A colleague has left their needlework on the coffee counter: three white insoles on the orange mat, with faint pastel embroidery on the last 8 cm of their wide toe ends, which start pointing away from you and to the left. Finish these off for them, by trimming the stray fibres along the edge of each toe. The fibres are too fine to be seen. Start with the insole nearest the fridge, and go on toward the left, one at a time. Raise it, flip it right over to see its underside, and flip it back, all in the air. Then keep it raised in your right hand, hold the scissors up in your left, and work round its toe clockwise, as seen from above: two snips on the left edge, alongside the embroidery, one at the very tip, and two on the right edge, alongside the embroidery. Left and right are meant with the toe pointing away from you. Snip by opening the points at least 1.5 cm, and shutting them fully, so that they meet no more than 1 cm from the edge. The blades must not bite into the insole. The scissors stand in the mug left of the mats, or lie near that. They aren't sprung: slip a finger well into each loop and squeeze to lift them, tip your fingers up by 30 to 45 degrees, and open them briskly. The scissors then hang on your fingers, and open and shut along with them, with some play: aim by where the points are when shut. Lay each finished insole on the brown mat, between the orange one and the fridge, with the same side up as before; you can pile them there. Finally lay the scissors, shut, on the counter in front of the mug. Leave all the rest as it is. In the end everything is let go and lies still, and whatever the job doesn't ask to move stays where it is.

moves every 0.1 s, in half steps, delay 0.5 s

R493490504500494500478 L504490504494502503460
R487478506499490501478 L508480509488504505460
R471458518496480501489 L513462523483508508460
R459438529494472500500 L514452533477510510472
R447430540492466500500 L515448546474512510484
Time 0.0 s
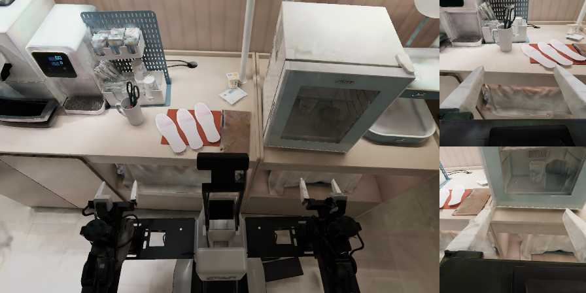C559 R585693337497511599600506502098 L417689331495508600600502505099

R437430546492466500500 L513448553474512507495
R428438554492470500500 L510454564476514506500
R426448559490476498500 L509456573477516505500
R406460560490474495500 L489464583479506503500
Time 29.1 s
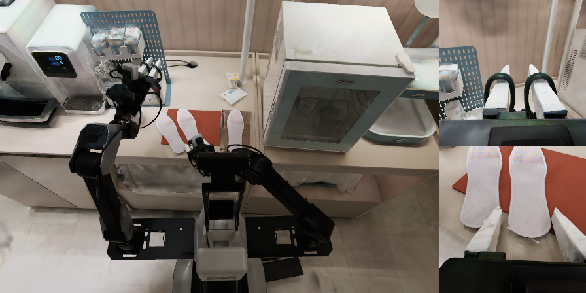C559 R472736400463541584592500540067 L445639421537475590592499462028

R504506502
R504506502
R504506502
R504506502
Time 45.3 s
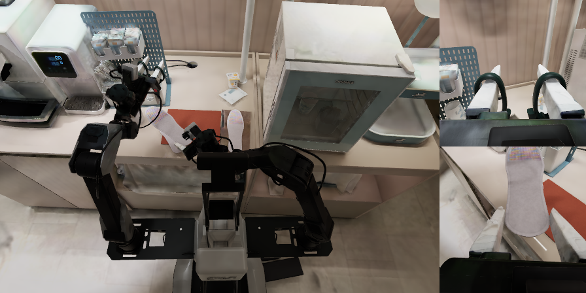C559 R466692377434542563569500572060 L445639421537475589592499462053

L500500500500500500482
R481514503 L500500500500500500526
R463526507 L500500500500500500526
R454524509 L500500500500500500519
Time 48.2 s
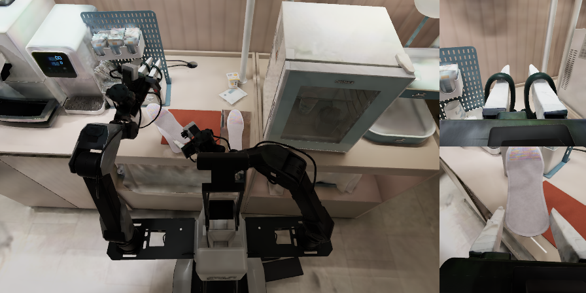C559 R466698382438540568574500567060 L446639421537475589592499462028

R619558527499552499490
R616564527497550497490
R588562520497536497490
R562558512497522497490
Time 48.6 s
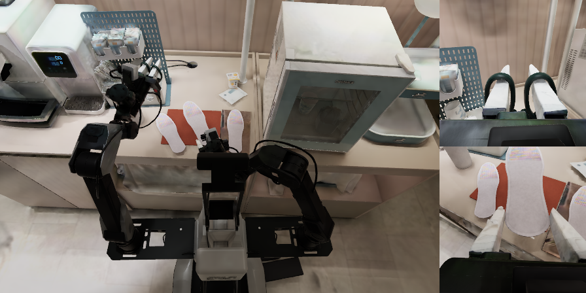C559 R489709389467542585593500536060 L446639421537475589592499462028

R535556503499510499490
R523554498
R516546497
R513538496
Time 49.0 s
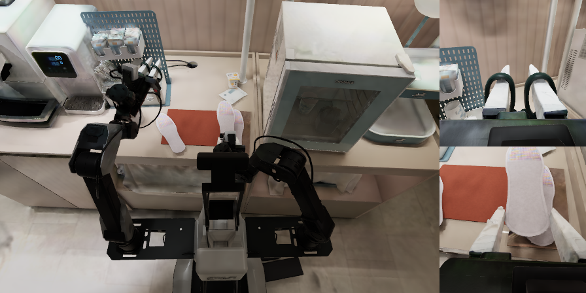C559 R511719395497542591600501502060 L446639421537475589592499462028

R507520499499502499517
R504510499499500499517
R501504499500500500512
hold
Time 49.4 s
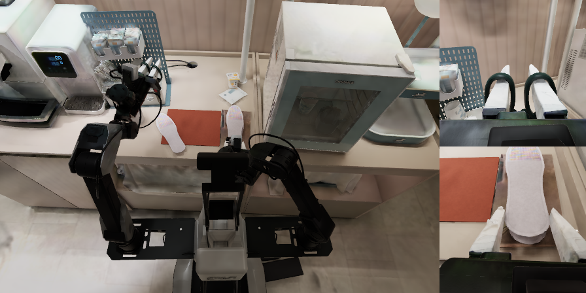C559 R518729396504543590600501496060 L446639421537475589592499462028

hold
hold
hold
hold
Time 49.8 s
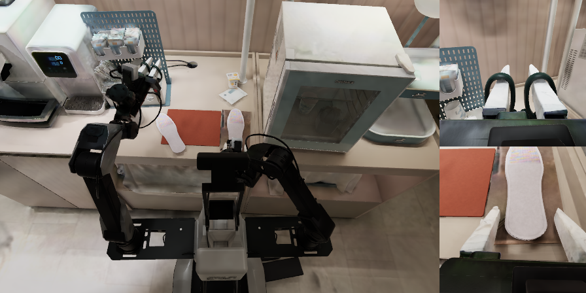C559 R519733396504543590600500495075 L446639421537475589592499462028

hold
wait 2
R501490499
R501478499
R497452497
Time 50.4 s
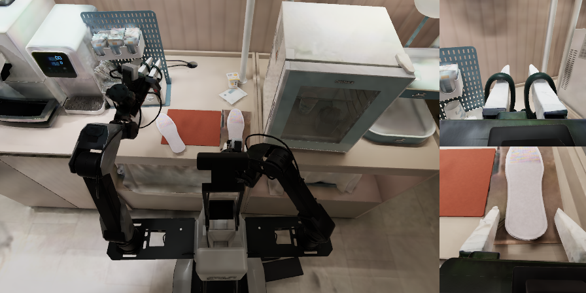C559 R519733395504543590600500495075 L446639421537475589592499462028

R493428495
R459432497503490503500
R422444495503480503500
R391472493501472501500
R376486494503470500500
R370496496501468501500
R370502493501468501500
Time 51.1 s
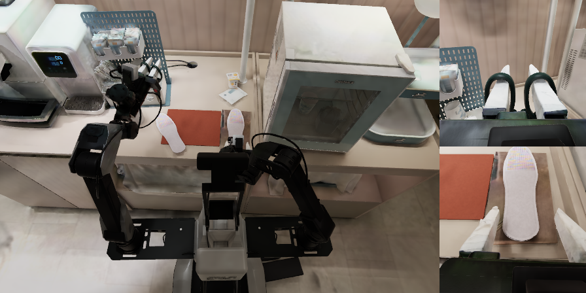C559 R519725395505544590600499495075 L446639421537475589592499462028

R374498495503470503500
R371496495501468501500
R370496493501468501500
R371494495503470503500
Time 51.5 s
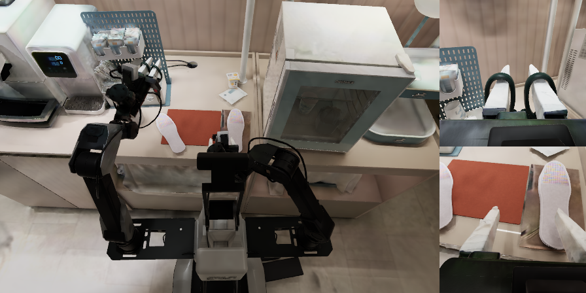C559 R499720394488543590599500513075 L446639421537475589592499462028

R394506496503476503500
R416520500501480501500
R455526503501490499500
R480526505
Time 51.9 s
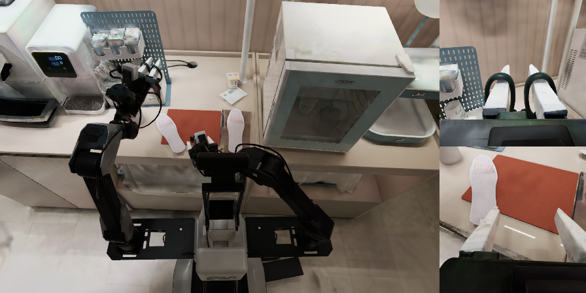C559 R474721393469542585594500535075 L446639421537475589592499462028

R493512501
R494500500
R496492501
R497492500
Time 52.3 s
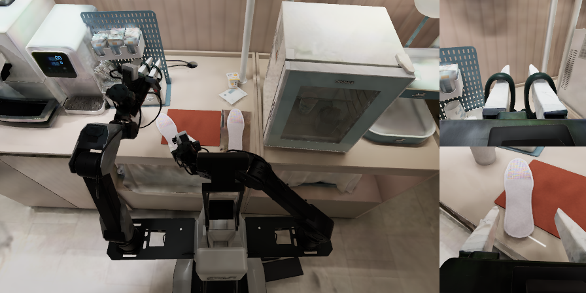C559 R456723393455541580587500549075 L446639421537475589592499462028

R497494500
R496494498
R499494499
R499496499
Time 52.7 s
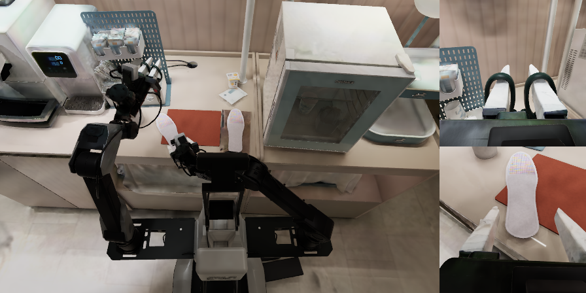C559 R455727394455541579587500549075 L446639421537475589592499462028

hold
R497506500
R496512501
R493528507
R491546511500498500500
R494554508
R498552504
R501536504
R501524504
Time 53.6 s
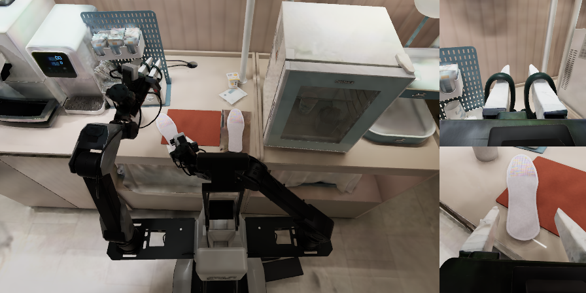C559 R454726394455540580587500549075 L446639421537475589592499462028

R501510504499500501469
R503504506499500501469
R501504504500500500482
R501504504500500500485
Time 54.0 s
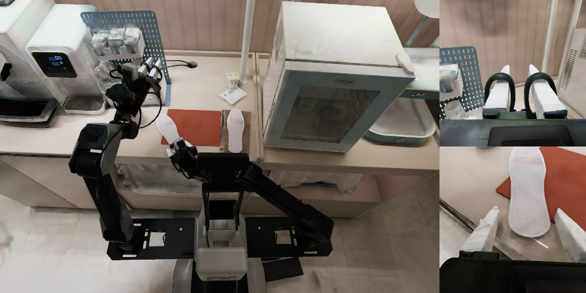C559 R452736394454541579586500551075 L446639421537475589592499462028

R504504504500500500485
R503504503500500500485
R503502503
hold
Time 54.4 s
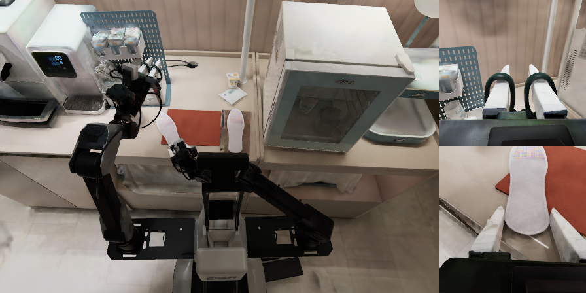C559 R452737394454541579586500551060 L446639421537475589592499462028

hold
hold
hold
hold
hold
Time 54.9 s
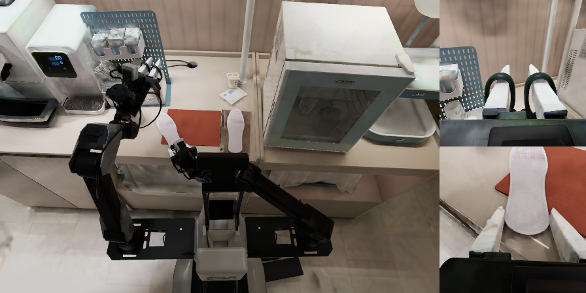C559 R452737395453540579586500551060 L446639421537475589592499462028

R500486500
R500472500
R521446511500502503490
R542420519498502507490
R569408535499504514490
R584406542499506520490
R572422538489516542490
R548432529480522564490
R526438520473524578490
R516442515472526588490
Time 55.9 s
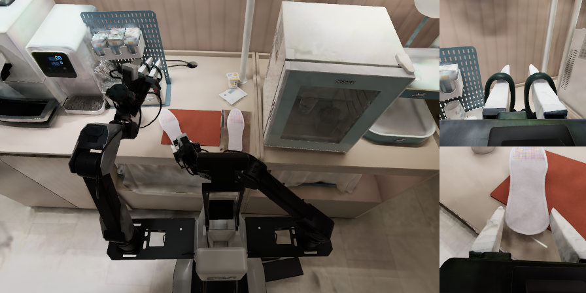C559 R457728397453540578586502551060 L446639421537475589592499462028

R513434515473524592490
R518434516471520593490
R523432517470518595490
R525430515471516596490
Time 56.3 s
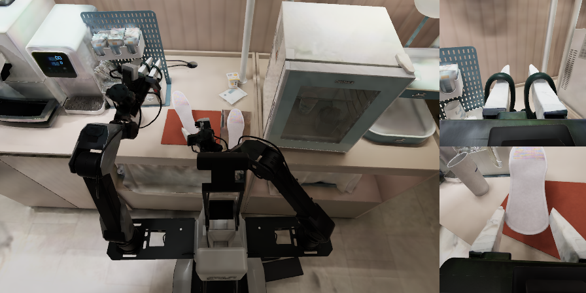C559 R469714405450531581584539537060 L446639421537475589592499462028

R525430513473510595490
R528432510473508595490
R532432509472504598490
R532430506474502596490
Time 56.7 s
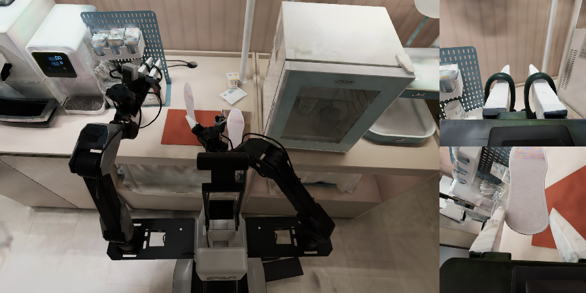C559 R472703408448515584542590510060 L446639421537475589592499462028

R537432505475498595490
R538430503477494597490
R538436500479492590490
R537442499482492581490
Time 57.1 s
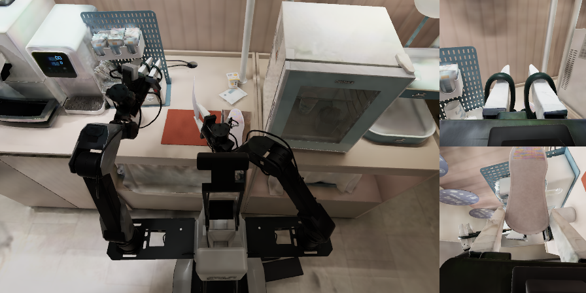C559 R477690410449498586472595486060 L446639421537475589592499462028

R526458498489494556490
R517472498495496534490
R510484499498498515490
R504492499
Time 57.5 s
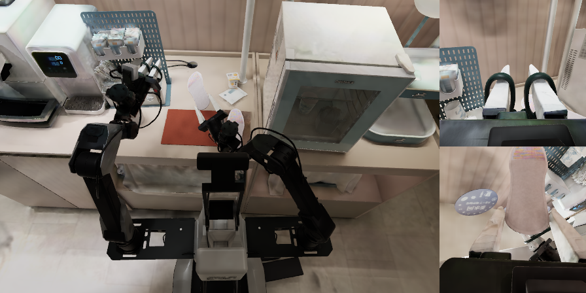C559 R484678412455481587419549468060 L446639421537475589592499462028

R501492499
R501494499
R501494499
R501494499
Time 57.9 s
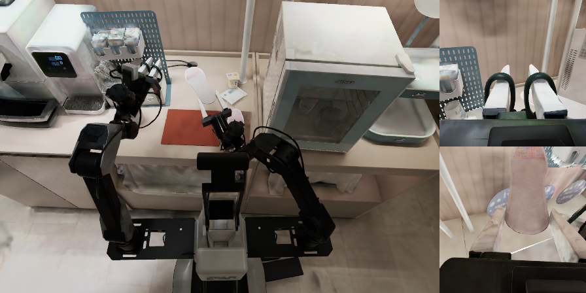C559 R488671412459473587409515462060 L446639421537475589592499462028

R501494499
hold
hold
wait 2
R494504500504502486490
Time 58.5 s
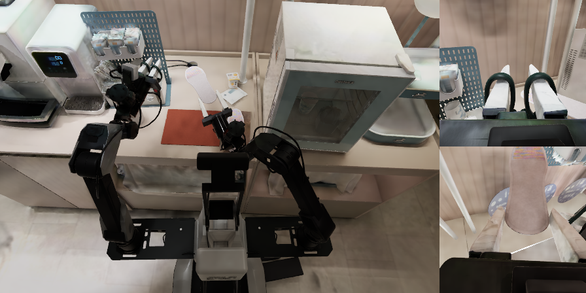C559 R488671412459472587409514462060 L446639421537475589592499462028

R490510501507504472490
R477518502517504441490
R469526501524506416490
R469528501527504408490
R467526500529500407490
R470526500532496407490
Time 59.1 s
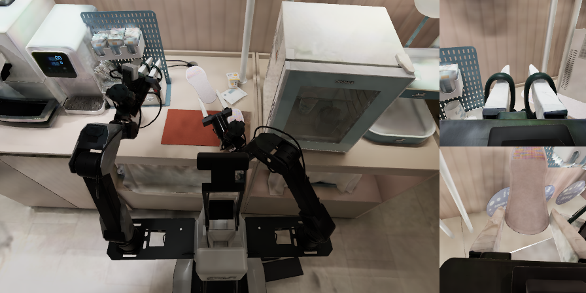C559 R488671412459474587409521463060 L446639421537475589592499462028

R470528497533494405490
R476530495534490407490
R476530492536486408490
R481528491537482410490
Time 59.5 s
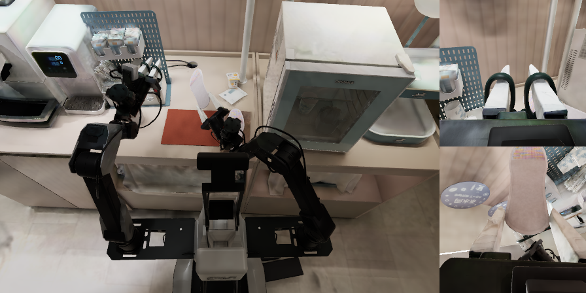C559 R483678412450487586439576475060 L446639421537475589592499462028

R481528488537478410490
R484528485538474411490
R485526484538470414490
R488528481540466416490
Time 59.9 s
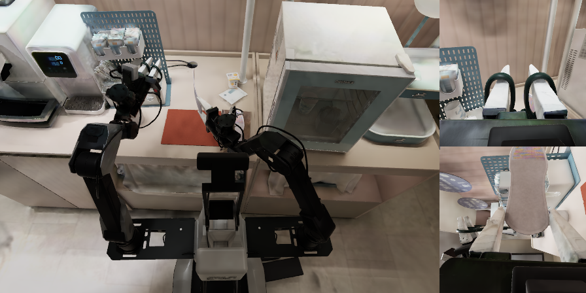C559 R479686412443505582506600498060 L446639421537475589592499462028

R491526478540462416490
R479518471535464431490
R465510467530468446490
R437500454519474470490
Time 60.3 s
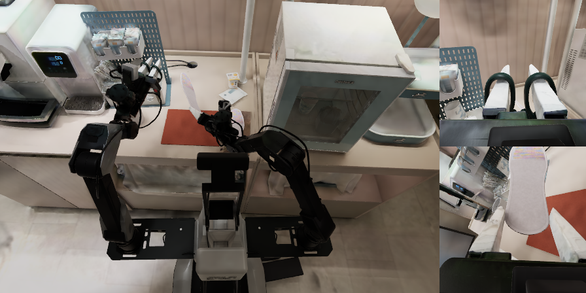C559 R476693410439524576565570530060 L446639421537475589592499462028

R419496446509480486490
R427498452506486492490
R444500465503490494490
R479490489
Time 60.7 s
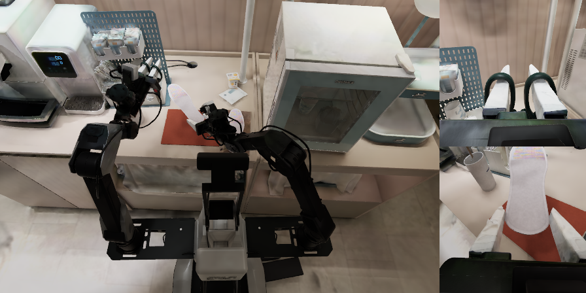C559 R474699406439539569578514561060 L446639421537475589592499462028

R503480506
R512480511
R509476510
R504484504
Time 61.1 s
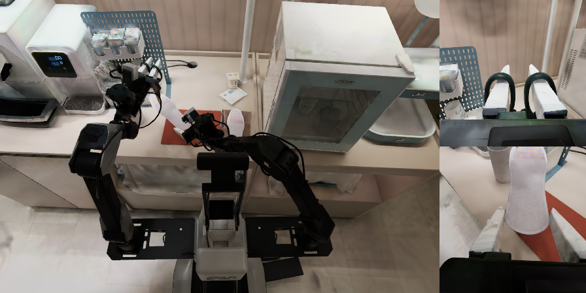C559 R461697396435541564570501571060 L446639421537475589592499462028

R500494503
hold
hold
hold
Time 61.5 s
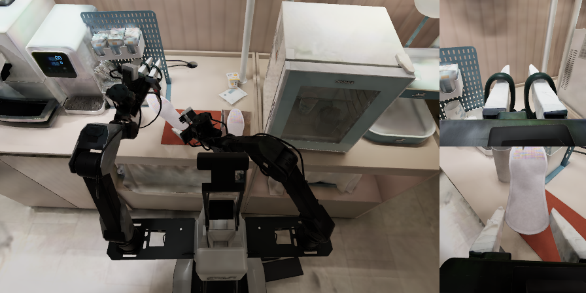C559 R461695396435542563570500572060 L446639421537475589592499462028

R522504491 L500500500500500500526
R542510481 L500500500500500500526
R552502477 L500500500500500500519
R549494477
R534480490
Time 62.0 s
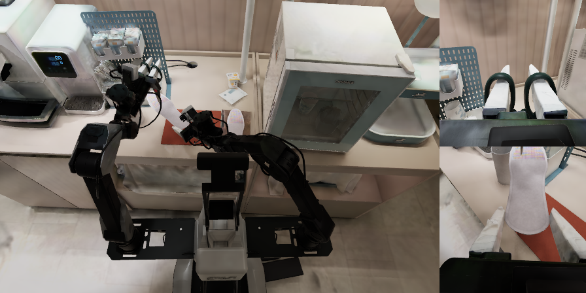C559 R461694397434541563570500572060 L446639421537475589592499462028

R524474503
R515478508
R511482506
R504488502 L500500500500500500460
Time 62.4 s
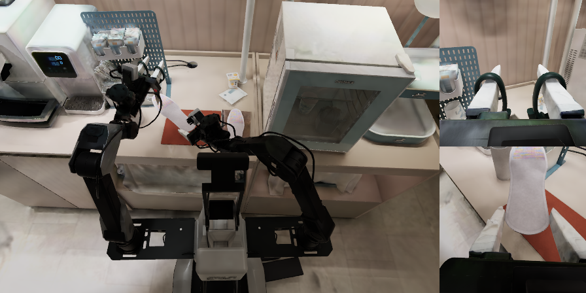C559 R468695393434541563569500572060 L446639421537475589592499462053

R501492501 L500500500500500500460
R500496500 L500500500500500500471
L500500500500500500482
L500500500500500500482
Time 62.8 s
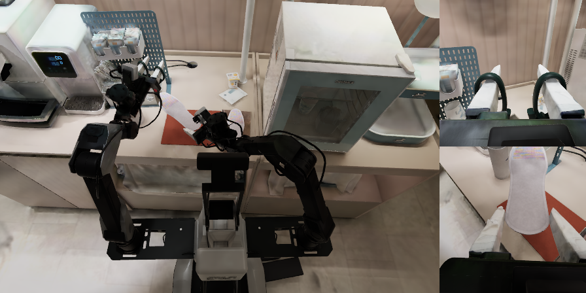C559 R473692393435542563569500572060 L446639421537475589592499462053

L500500500500500500482
hold
hold
hold
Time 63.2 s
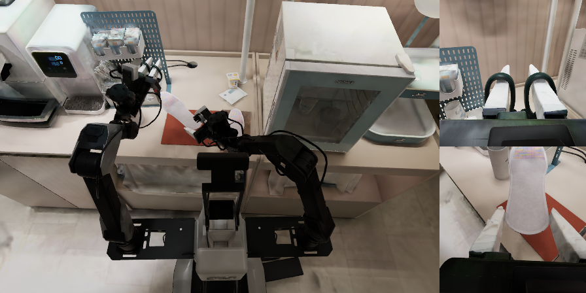C559 R473691393434542563569500572060 L446639421537475589592499462028

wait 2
R502520485 L500500500500500500526
R504538469 L500500500500500500526
R505534461 L500500500500500500519
R501518456
R507486478
R511470498
R512474505
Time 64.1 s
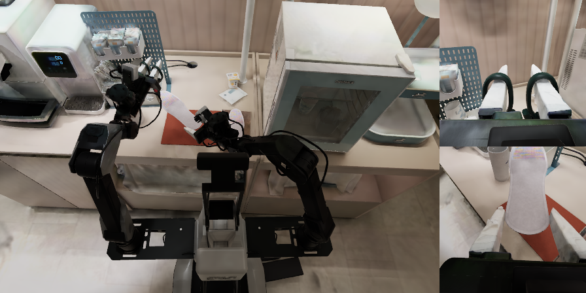C559 R474691393434540564570500572060 L446639421537475589592499462042

R510484508
R504492504 L500500500500500500460
R501496501 L500500500500500500460
L500500500500500500471
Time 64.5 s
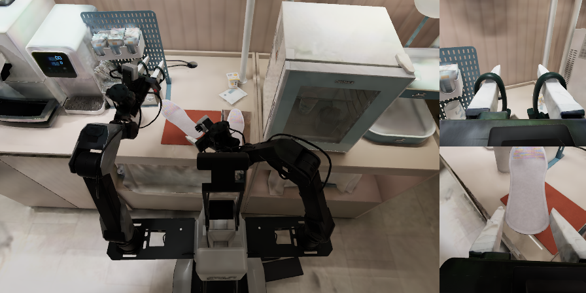C559 R475694387434542563569500572060 L446639421537475589592499462053

L500500500500500500482
L500500500500500500482
L500500500500500500482
R494522470 L500500500500500500526
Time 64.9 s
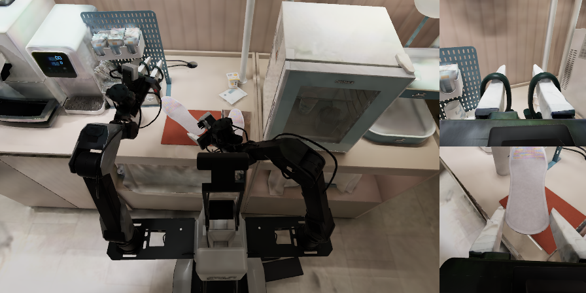C559 R477691387434541563569500572060 L446639421537475589592499462034

R488546438 L500500500500500500526
R484542420 L500500500500500500519
R483520421
R498494462
